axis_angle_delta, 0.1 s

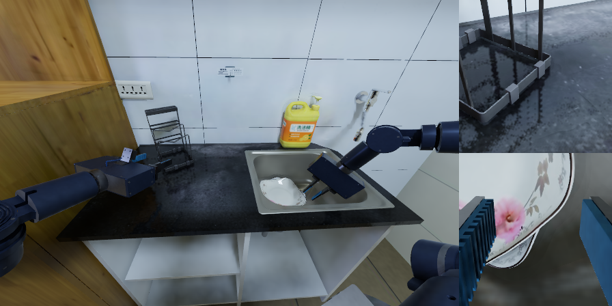R 436 -509 103, 28 32 -91, -78 -47 -41, 35. L 601 28 299, 72 -64 -27, -67 -75 1, 92. Base. Head -23 31. Camera 143 -29 572, 79 -33 -52, -38 -92 1

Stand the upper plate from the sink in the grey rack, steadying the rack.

right position: 0.0 0.0 -0.3; rotation: 0.98 -0.09 -0.20 0.2
left position: 0.0 0.0 0.0; rotation: -0.72 0.05 0.69 0.1
base: 0.0 0.0 0.0
head: 0.1 0.0
